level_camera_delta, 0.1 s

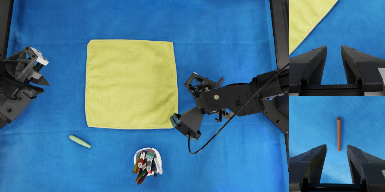R 213 732 172, 28 92 28, -76 4 65, 26. L -245 623 164, 37 93 0, -67 27 -70, 17. Camera 791, 1 98 22, 100 -2 0

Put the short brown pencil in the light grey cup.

R503511506504498501499 L500500500500500500501
